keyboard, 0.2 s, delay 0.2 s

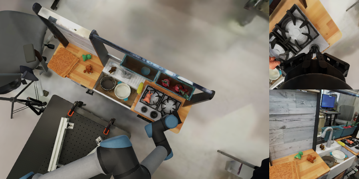R 206 1400 -53, 0 100 0, 36 0 -93, 12. Camera 1615, 0 99 12, 100 0 0

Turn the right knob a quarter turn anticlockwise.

> q19 x1
